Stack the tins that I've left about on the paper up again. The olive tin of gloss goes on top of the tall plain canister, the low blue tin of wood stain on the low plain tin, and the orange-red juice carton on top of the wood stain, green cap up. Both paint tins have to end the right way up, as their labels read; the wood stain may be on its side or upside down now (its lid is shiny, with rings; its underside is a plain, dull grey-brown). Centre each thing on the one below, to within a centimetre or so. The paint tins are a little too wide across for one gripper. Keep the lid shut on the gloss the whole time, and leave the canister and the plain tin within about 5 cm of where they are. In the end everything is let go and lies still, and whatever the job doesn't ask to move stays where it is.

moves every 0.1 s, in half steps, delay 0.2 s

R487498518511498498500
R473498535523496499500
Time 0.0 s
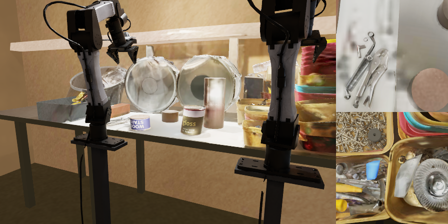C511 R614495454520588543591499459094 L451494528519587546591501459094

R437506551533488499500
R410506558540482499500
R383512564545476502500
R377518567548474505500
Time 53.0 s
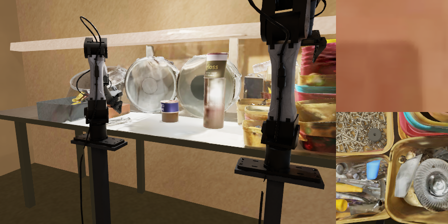C511 R614495454520588542591499458093 L421563584521580556588509454088

L502502497500500500484
L501502496500500500484
L501502496500500500484
L501502496500500500484
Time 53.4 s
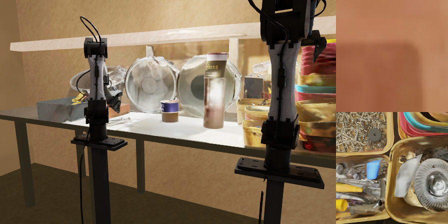C511 R614495454520588542591499458093 L421562584521580557588509453066

L501502496500500500484
L501502496498500499492
L499502494498500499492
L503484490495498497492
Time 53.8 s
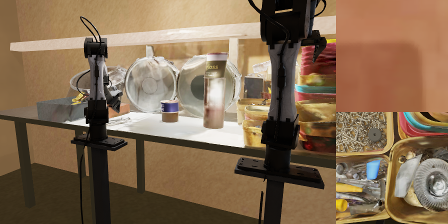C511 R614495454520588542591499458093 L421563584521579557588510453063

L507464483490498493490
L517456473482490480490
L527446462476482468490
L549420451470472452490
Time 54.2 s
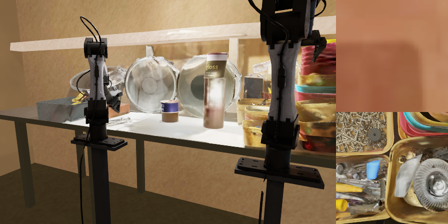C511 R614495454520588542591499458093 L421562584521580556589508454063

L567396444467466442490
L585370443466462437490
L595354445465462436490
L600348446462460436490
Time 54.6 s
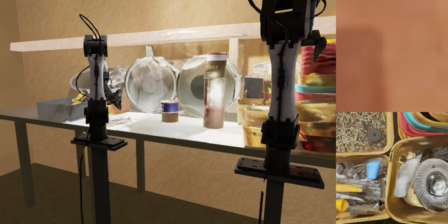C511 R614495454520588542591499458093 L426557578529583548594485468063

L599352443457460435490
L600360439452458436490
L597364436446458437490
L596368438444458441490
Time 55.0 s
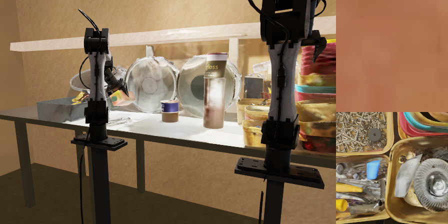C511 R614495454520588542591499458093 L439540573543580541590457491063

L594368439442460444490
L594374439438460446490
L594380439435460446490
L590396442428462449490
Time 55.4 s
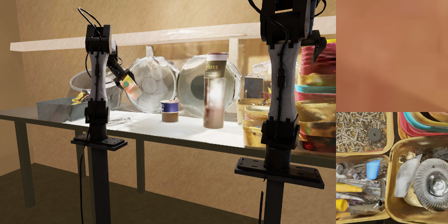C511 R614495454520588542591499458093 L452525569555577533575437521063

L589412443424462451490
L587428449419464455490
L588444452415464457490
L588454455413466460490
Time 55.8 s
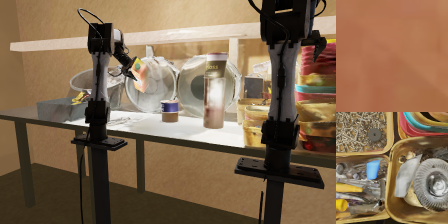C511 R614495454520588542591499458093 L465509565566571525554432549063

L588458455413468463490
L589462458414470466490
L589466460414470469490
L588476459414474473490
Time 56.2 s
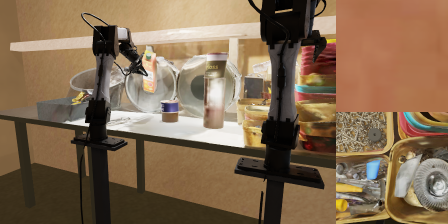C511 R614495454520588542591499458093 L479504562575565512533447578063

L586482458414476476490
L578490460422480482490
L569496461428484483490
L554496469445490488490
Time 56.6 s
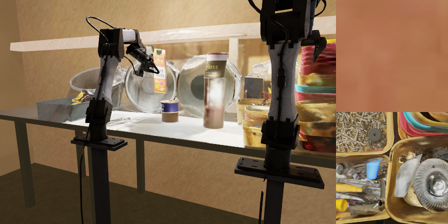C511 R614495454520588542591499458093 L493504558580559500518475595063

L542500476456492489490
L528502481469496492490
L518500481477498491490
L513498482483500493490
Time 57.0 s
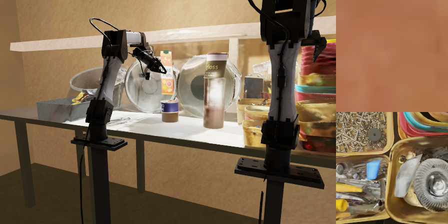C511 R614495454520588542591499458093 L501505555582556491512497599063

L509496484486502492490
L506488485489502492490
L506488485490502493490
L506488485490502493490
